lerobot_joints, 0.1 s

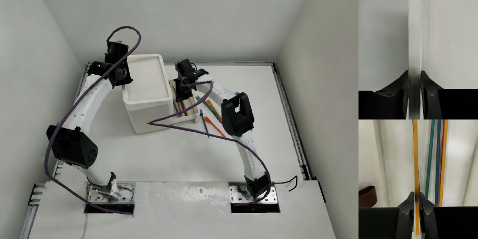R joints 32 136 119 -42 -7 23, 453 20 70, 34 36 -87, 25 -93 -29, 4. L joints -14 94 96 -50 -20 -20, 415 254 262, 69 18 -70, 25 -97 0, 15. Camera -175 12 950, 50 0 -87, 1 -100 0
{"right_j1.pos": 32.3, "right_j2.pos": 135.8, "right_j3.pos": 118.5, "right_j4.pos": -42.4, "right_j5.pos": -7.4, "right_j6.pos": 22.6, "right_grip.pos": 5, "left_j1.pos": -14.0, "left_j2.pos": 93.7, "left_j3.pos": 96.0, "left_j4.pos": -50.3, "left_j5.pos": -20.4, "left_j6.pos": -20.2, "left_grip.pos": 17}

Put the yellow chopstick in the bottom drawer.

{"right_j1.pos": 32.7, "right_j2.pos": 136.8, "right_j3.pos": 115.3, "right_j4.pos": -37.2, "right_j5.pos": -5.6, "right_j6.pos": 23.2, "right_grip.pos": 0, "left_j1.pos": -13.8, "left_j2.pos": 94.9, "left_j3.pos": 96.7, "left_j4.pos": -51.2, "left_j5.pos": -20.0, "left_j6.pos": -20.6, "left_grip.pos": 0}
